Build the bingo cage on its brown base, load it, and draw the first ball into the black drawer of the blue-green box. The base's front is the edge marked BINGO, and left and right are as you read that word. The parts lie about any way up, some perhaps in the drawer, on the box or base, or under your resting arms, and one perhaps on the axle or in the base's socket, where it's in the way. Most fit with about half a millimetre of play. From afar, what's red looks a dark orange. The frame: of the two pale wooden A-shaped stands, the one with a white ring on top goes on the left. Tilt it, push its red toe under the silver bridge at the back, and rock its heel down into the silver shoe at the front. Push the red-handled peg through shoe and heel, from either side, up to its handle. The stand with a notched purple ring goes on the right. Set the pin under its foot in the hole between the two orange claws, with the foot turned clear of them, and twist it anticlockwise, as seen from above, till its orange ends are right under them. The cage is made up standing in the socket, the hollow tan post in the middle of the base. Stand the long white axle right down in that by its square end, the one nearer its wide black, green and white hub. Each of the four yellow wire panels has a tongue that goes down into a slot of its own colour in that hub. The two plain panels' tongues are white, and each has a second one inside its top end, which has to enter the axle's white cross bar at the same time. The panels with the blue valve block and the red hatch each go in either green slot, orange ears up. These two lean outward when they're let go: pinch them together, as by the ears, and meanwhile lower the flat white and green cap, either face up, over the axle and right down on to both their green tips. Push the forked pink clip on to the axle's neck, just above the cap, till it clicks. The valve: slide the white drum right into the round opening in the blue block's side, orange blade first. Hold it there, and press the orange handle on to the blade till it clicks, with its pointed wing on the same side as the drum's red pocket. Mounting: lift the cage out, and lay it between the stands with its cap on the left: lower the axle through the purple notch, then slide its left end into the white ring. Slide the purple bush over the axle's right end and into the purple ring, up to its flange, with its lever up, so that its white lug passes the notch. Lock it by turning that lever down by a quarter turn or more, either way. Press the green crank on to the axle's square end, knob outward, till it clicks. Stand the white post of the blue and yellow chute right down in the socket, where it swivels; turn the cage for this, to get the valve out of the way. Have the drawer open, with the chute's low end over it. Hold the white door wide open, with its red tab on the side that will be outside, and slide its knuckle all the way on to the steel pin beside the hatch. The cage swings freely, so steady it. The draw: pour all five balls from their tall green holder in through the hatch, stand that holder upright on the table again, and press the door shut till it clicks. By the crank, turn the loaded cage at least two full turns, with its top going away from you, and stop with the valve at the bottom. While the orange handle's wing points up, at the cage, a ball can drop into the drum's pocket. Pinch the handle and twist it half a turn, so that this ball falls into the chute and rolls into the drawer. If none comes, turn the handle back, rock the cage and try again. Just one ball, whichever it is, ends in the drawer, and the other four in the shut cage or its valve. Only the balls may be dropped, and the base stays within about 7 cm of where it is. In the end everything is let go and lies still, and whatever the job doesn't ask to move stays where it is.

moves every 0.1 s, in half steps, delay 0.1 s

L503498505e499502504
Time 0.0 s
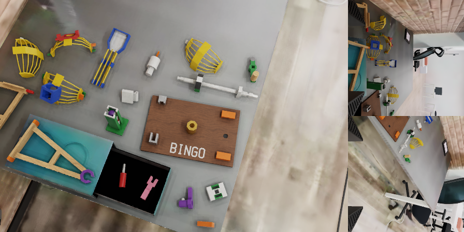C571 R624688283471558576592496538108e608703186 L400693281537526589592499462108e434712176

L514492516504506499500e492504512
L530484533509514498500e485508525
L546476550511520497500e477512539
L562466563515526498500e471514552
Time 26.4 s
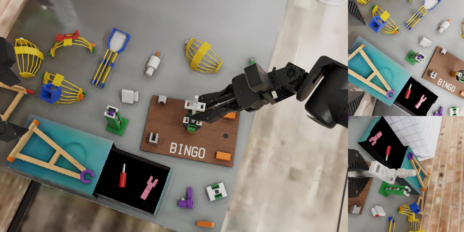C571 R511718329416550481478500598011e612648276 L420687321524597507528500404108e382642238

R500504500
R500506500
R500506500
R500506500
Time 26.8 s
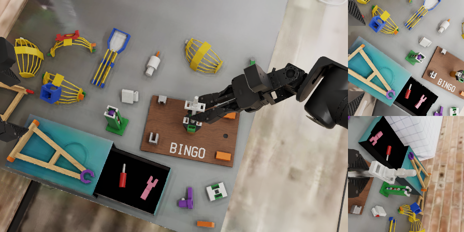C571 R511719329416550481478500598011e612649276 L420687321524597507528500404108e382642238

R500506500
R500506500
R500504500
hold
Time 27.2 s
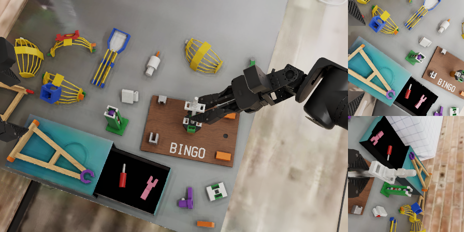C571 R511720329416550481478500598011e611650277 L420687321524597507528500404108e382642238

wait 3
R500502500500500500522
R500502500500500500522
R500500500500500500518
R500500500500500500507
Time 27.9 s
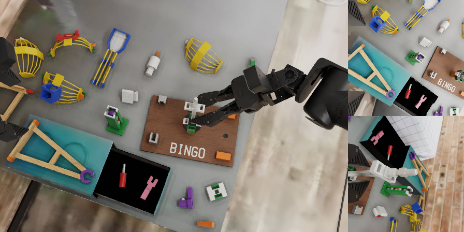C571 R511720329415550481479500598027e611650277 L420687321524597507528500404108e382642238

hold
hold
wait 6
R525484507e513492491
R576454517e535480477
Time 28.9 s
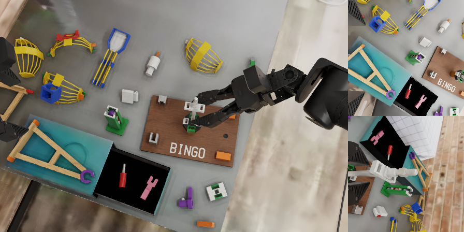C571 R512720329416550481478500598031e612649276 L420687321524597507528500404108e382642238

R591442525e541474472
R552462523e523484484
R511488507
hold
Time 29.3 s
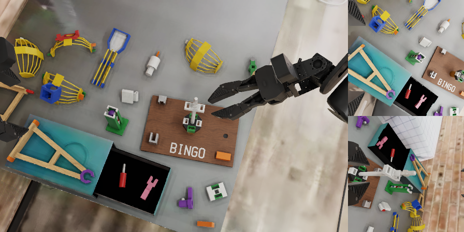C571 R524713332416550482479500598031e617647273 L420687321524597507528500404108e382642238

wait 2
R498500501e500500500
R489504509501504498500e497504503
R480512519500508494500e492508506
R469518529501510490500e485512510
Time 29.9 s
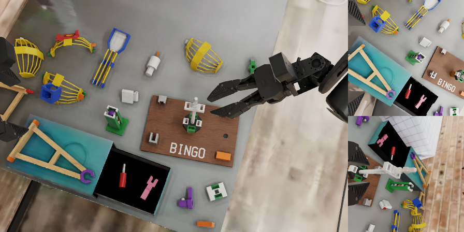C571 R524713333416551483480500598031e616647273 L420687321524597507528500404108e382642238

R462522539501512488500e479518515
R460522549501516488500e475522516
R461524560504522486500e473526515
R463524567506526485500e471528515
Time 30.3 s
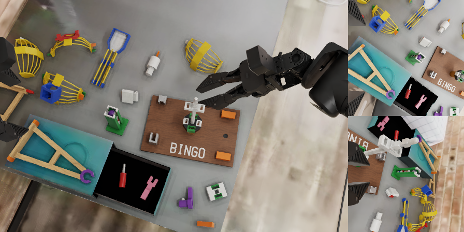C571 R516719343420560493492500600031e612651276 L420687321524597507528500404108e382642238

R470522571506528485500e469532514
R480518573504530485500e467536514
R493516579504534486500e468538512
R506512578506538487500e469538508
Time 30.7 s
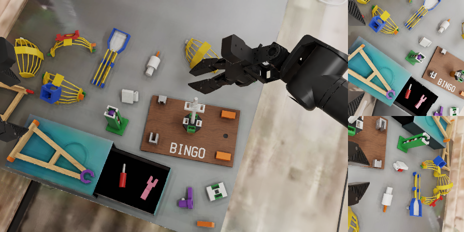C571 R513724357428569510511496599031e606656279 L420687321524597507528500404108e382642238

R522514572504540486500e472538505
R533514563501540488500e472538503
R543516553499540487500e473536501
R554518544497538489500e475534499
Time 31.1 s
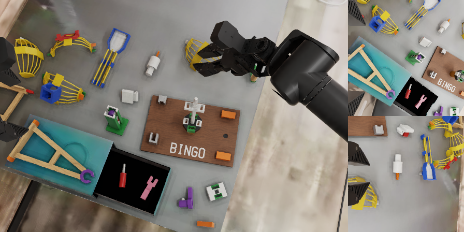C571 R519728374445576534541490591031e600664280 L420687321524597507528500404108e382642238

R556518532496534491500e480532499
R556518522496530491500e485528496
R549518511496526493500e486522496
R536514506495518495500e490516497
